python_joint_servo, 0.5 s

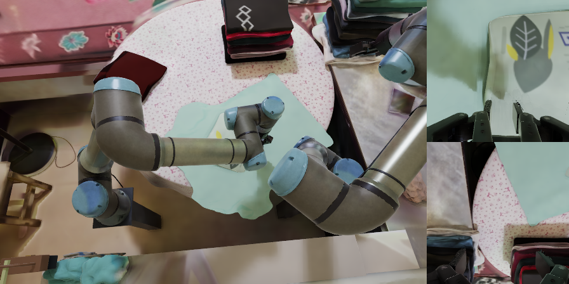R joints 44 -127 111 -95 -71 -42, 371 -529 412, 46 0 -89, 1 100 0, 88. L joints 7 -58 86 -115 -87 -51, 227 -170 72, 5 8 -100, 52 85 9, 30. Camera -195 29 1082, 39 -2 -92, -9 -100 -2
right.servo_j([0.763, -2.210, 1.941, -1.660, -1.241, -0.729])
right.gripper.move(0.088)
left.servo_j([0.124, -1.009, 1.503, -2.009, -1.520, -0.890])
left.gripper.move(0.030)

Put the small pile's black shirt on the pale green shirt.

left.servo_j([0.259, -1.172, 1.585, -1.915, -1.487, -0.757])
